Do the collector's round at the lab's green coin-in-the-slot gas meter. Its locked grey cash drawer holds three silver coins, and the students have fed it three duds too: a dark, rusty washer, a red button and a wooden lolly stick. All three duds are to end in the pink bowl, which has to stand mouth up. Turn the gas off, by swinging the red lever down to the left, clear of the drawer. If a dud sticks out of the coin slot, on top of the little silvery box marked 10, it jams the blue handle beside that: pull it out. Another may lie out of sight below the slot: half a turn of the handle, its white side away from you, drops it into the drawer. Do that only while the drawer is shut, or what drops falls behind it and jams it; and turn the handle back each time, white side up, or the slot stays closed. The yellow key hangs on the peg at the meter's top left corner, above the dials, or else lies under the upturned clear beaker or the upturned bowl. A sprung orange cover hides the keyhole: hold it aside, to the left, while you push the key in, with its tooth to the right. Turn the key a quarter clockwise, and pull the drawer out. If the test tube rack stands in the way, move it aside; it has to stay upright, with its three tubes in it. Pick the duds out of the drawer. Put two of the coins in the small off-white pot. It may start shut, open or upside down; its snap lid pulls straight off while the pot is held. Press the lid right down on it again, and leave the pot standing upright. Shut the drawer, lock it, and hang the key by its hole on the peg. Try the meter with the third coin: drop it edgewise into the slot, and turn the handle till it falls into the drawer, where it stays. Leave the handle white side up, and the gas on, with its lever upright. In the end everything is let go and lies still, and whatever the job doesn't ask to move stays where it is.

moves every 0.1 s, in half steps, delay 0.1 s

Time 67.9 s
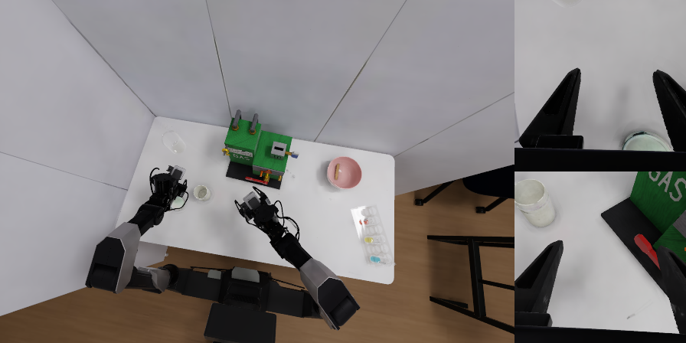C574 R492698285447550569579499561076 L418719309492572569587539469064

R580476515491508493493 L549462546529498503495
R581476508489508494493 L554462541530496499495
R578478507489506494500 L555462537528496497500
R577476513489506494493 L558460533528496497495
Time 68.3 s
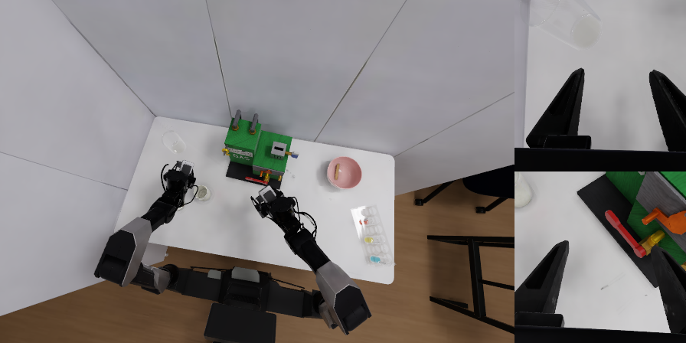C574 R506696286453559566581500558068 L427713317488558581587546481059

R578478519488508492493 L560458528530496495495
R575480524488508492500 L561460524529498493500
R574482528488508492493 L560462516527496491495
R574486532488508490493 L559462510527494489495
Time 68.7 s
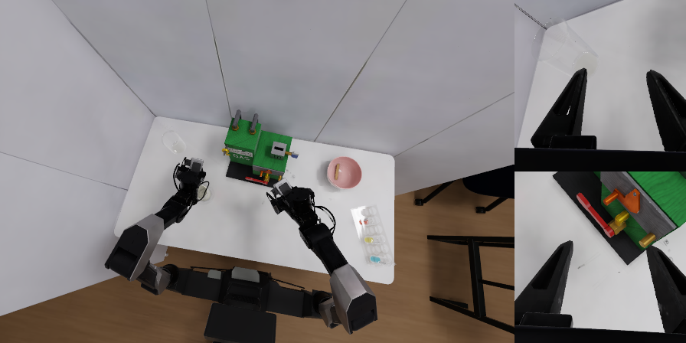C574 R520692289459566563583499555060 L436706323485542589589546494053

R573492532488508490500 L560460508527496489500
R574496528486506490493 L562464504526496487495
R577496523484506491494 L563466499526496483500
R577496521486508492500 L560468498524496484500
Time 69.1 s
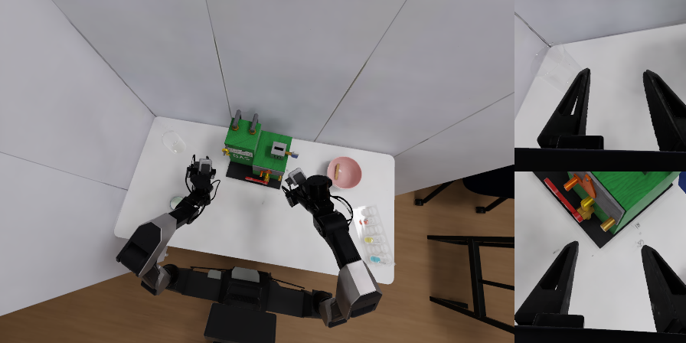C574 R533688294466574558585498552051 L447700324482527594592539506047

R577498513487506494493 L560470496524494484495
R580498503485506494493 L564472495523494482500
R579498501485508494500 L564476493522496484500
R569498498487506496495 L563480489521496482500
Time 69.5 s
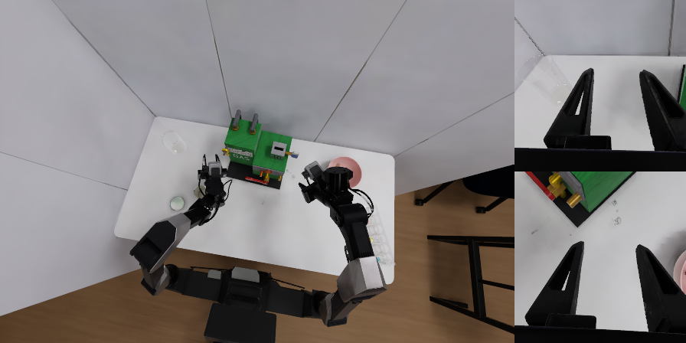C574 R547686295472580553587498549043 L457696323479515597595527517042

R556502494489504498500 L560482486521496480500
R546504494489504498500 L556486484517496481500
R530504497494502499500 L539488489512498486500
R514506502 L529490489510500488492
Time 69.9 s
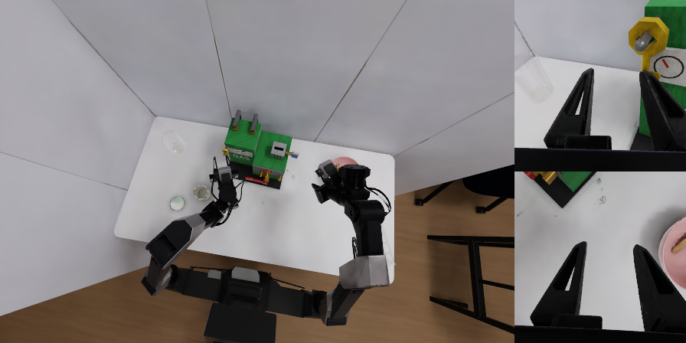C574 R557685293475584549588499547038 L467694321476506597596514523042

R504508499 L522490488510498488492
R500504500 L524492488508498490500
L523492490507500491500
L519490491507500491500
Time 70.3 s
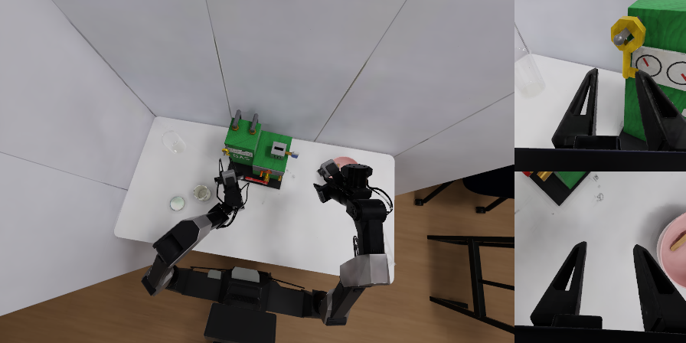C574 R558686293475584548588499547038 L471694319474503597596507526035

L517488491507500493500
L517490491507500493500
L517492491505498493500
L511492494503500493500
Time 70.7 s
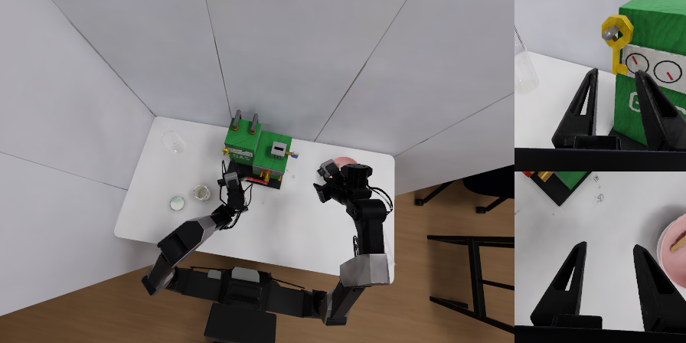C574 R558686293475584548588499547038 L474694317473501596596502527035

L508490497
L502488500
L502488500
L502488500
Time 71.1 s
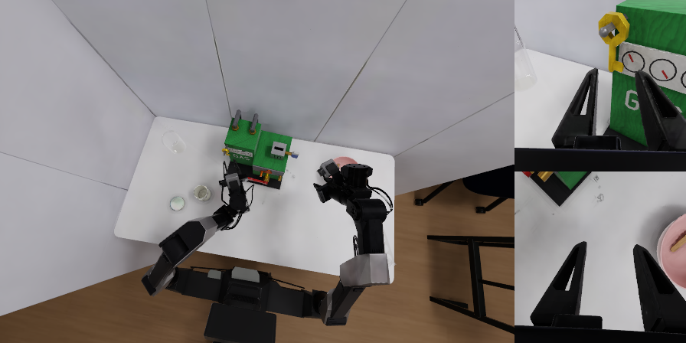C574 R558686293475584548588499547038 L475694317473501596596501527035

L500492500
L500494500
L500494500
L500498500
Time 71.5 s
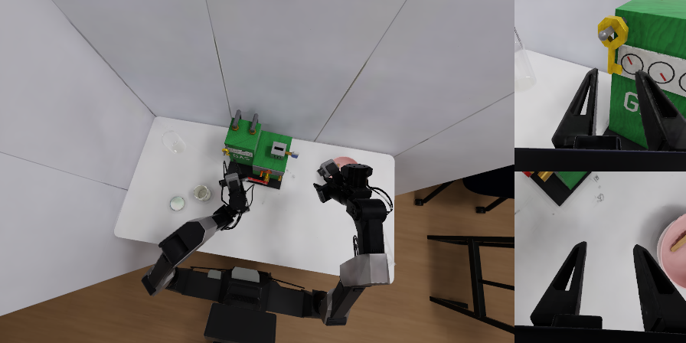C574 R558686293475584548588500547038 L475694317473501596596500527035

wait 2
L494500513500500500492
L488500526500500500492
L485502529
L482502527
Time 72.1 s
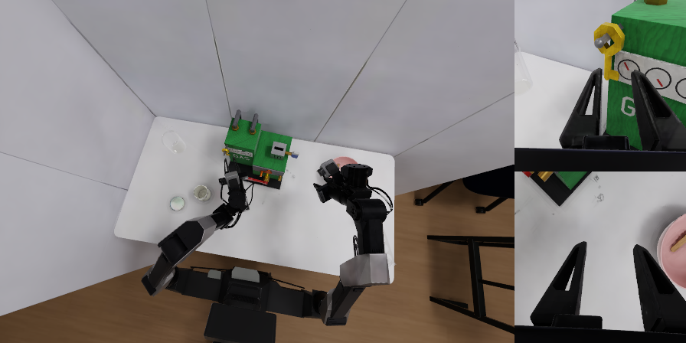C574 R558686293475584548588499547038 L475692319474500597597499526028

L488506522
L489506520
L491506516
L493506515
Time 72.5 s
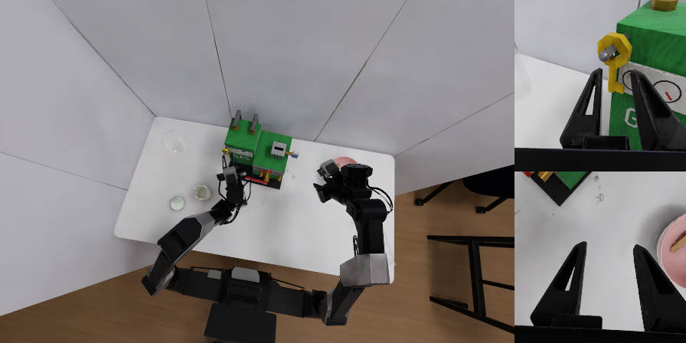C574 R558686293475584548588500547038 L473692323474500597597499526028

L493506515
L491506518
L490506514
L493506509500498502473
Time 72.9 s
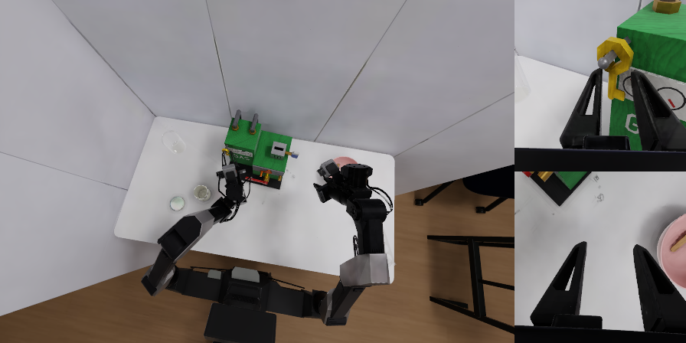C574 R558686293475584548588500547038 L473692325474500597597499526028

L495506505500498502473
L497506505500498500486
L494506503498498500494
L496504503498498500494
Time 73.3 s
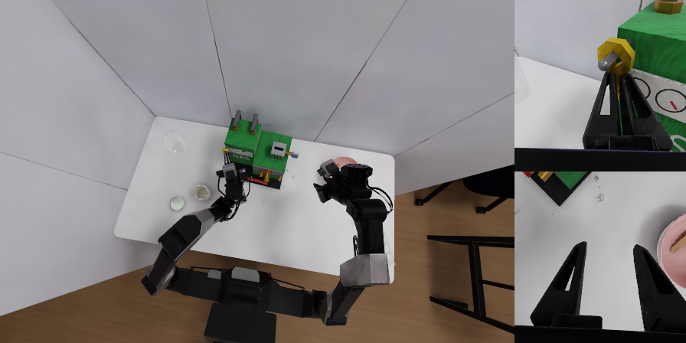C574 R558686293475584548588500547038 L472693326474500597597499526007

L496504503500498502494
L496504503
L496504503
hold
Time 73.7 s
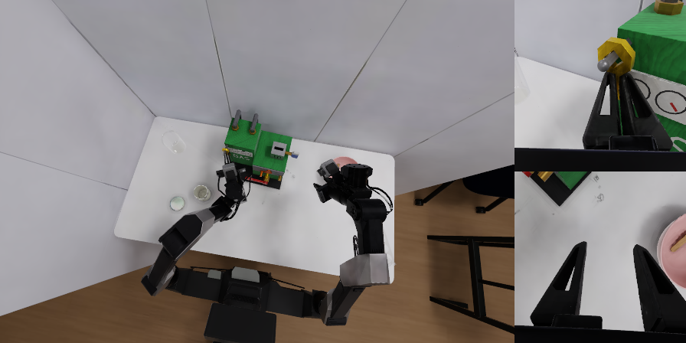C574 R558686293475584548588500547038 L472693326474499596596499526007

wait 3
L498498498
L497494494
L495494483
L491494471
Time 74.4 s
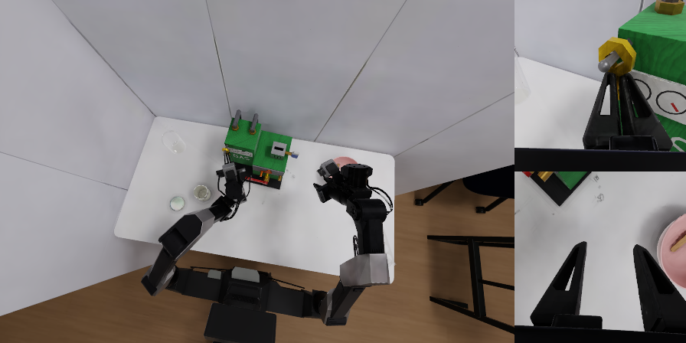C574 R558686293475584548588500547038 L472693326474499596596499526007

L492498463
L493498461
L493500459
L493500459
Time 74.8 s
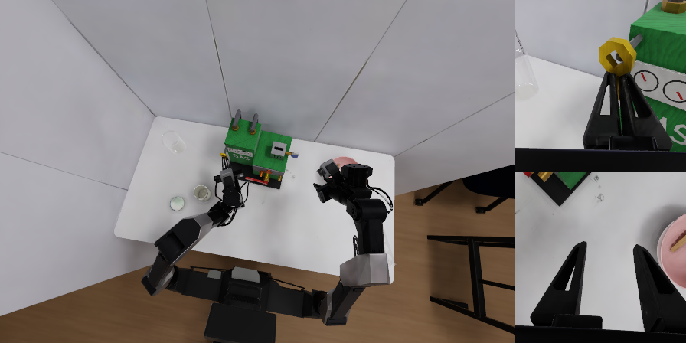C574 R558686293475584548588500547038 L470692320472500596596500528007

L501494459500504500494
L507488456502508498494
L537476469503516504494
L566470483502526510494
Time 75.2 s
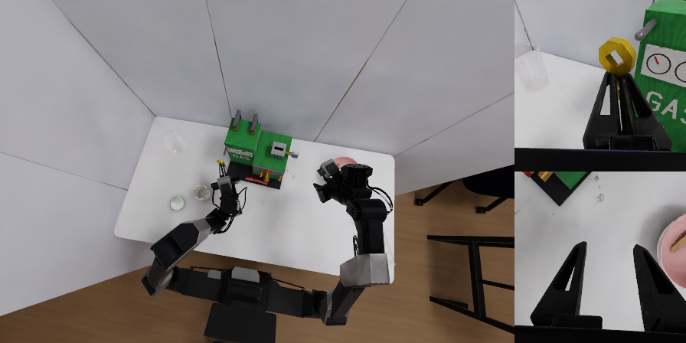C574 R558686293475584548588500547038 L468693314473500596596502527007

L585466489506530511494
L583466490506528511494
L574472491505524507494
L576480491506524509494
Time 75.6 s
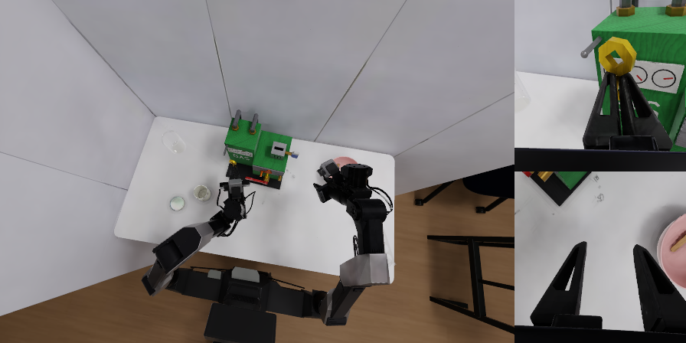C574 R558686293475584548588500547038 L481687313490496599599510511007

L582484494508526513494
L584488494508524511494
L584494492508522509494
L587496489510524510494
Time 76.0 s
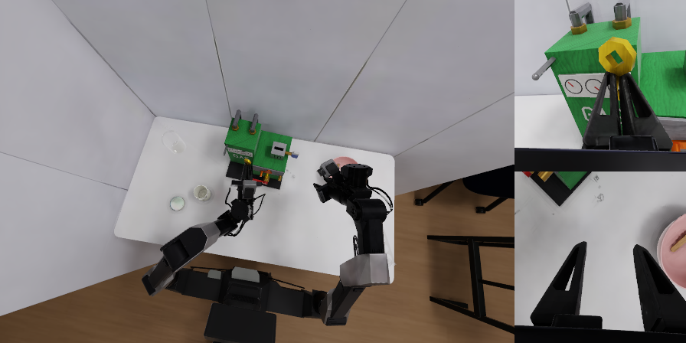C574 R558686293475584548588500547038 L495685313505492600598519497007

L587498489510524510494
L587500485510524510494
L586498483512524512494
L582500480512522510494
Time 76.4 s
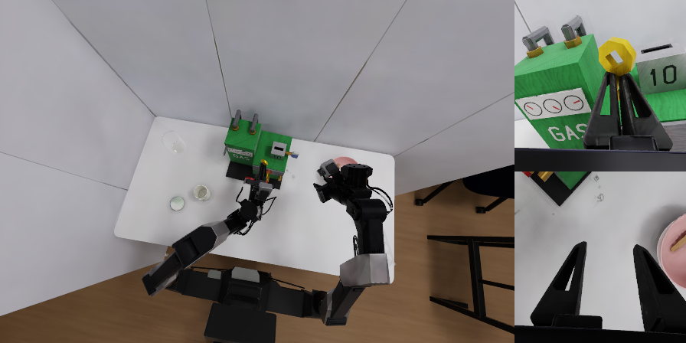C574 R558686293475584548588500547038 L510686312520487597595529485007

L581502478514522510494
L585502473516522509494
L578502472515520507494
L579506474515520507494
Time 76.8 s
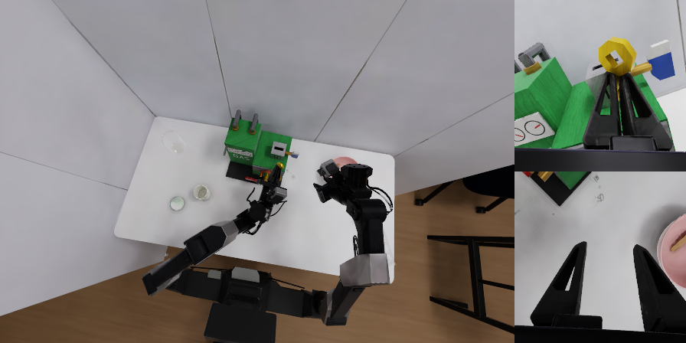C574 R558686293475584548588500547038 L524687310534481592589539476007

L581508476516520509494
L581510476516520509494
L581518476516520509494
L575520477515518507494
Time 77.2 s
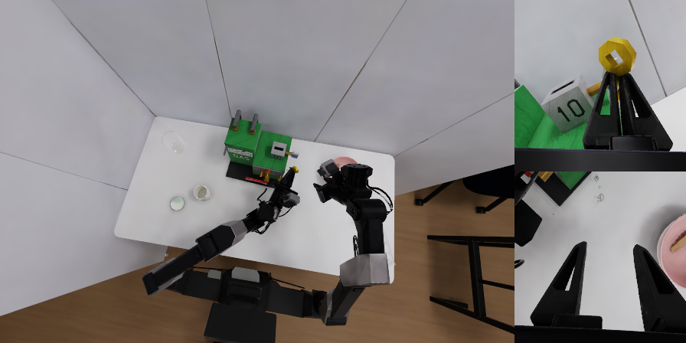C574 R558686293475584548588500547038 L538689307546474585582548470007

L565520479513514506494
L555516478511512504494
L535502482506508501494
L527500481506508499494
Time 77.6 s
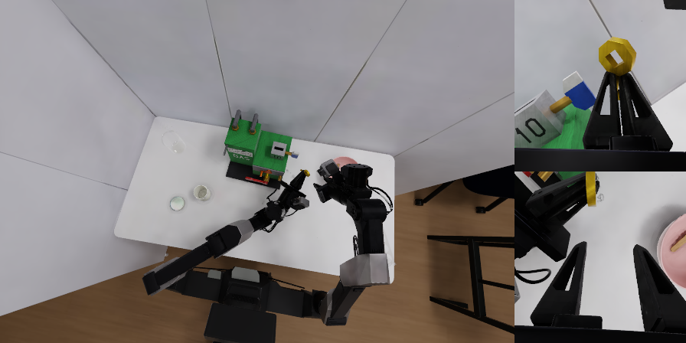C574 R558686293475584548588500547038 L548694306553470579578555468007

L527502479508508501494
L528500477508508501494
L527506477506508501494
L525504479506508501494
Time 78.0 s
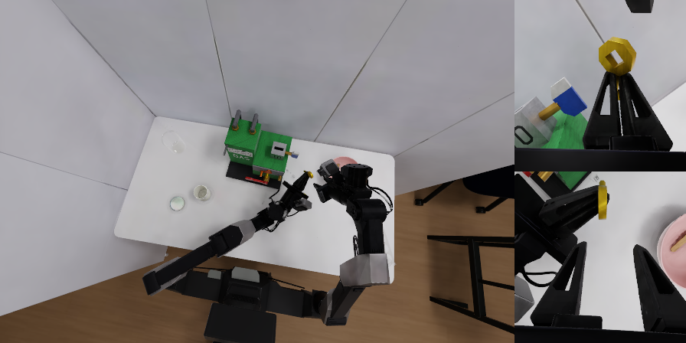C574 R558686293475584548588500547038 L551695305556468577576557469007

L521502482506508501494
L521502480504508501494
L521500480504506501494
L517496483504504499494
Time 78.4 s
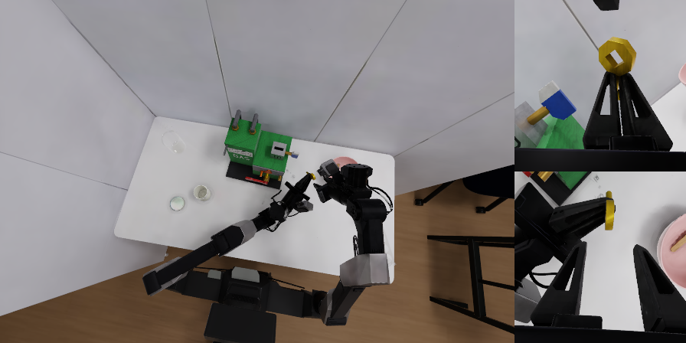C574 R558686293475584548588500547038 L554697304558467574574559468007

L513494483
L511496484
L509494484
L509492484
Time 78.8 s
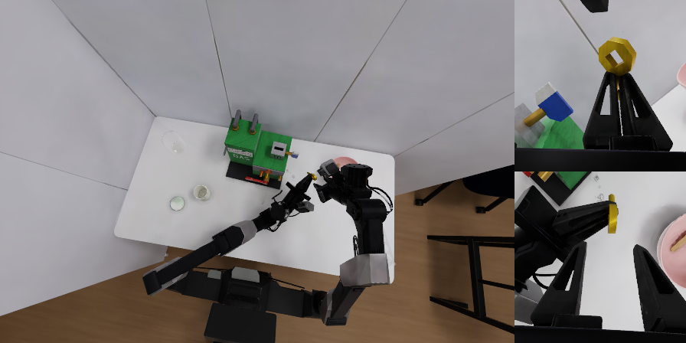C574 R558686293475584548588500547038 L555697304559466574574559468007

L508494486
L503496493
hold
hold
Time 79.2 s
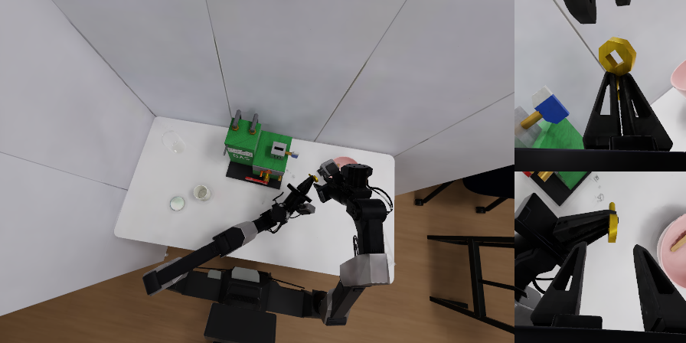C574 R558686293475584548588500547038 L556697302560466573574559467007

hold
R497516509500500498493
R496528515500500498493
R496530513
R495524509502498498495
R493520509502498498495
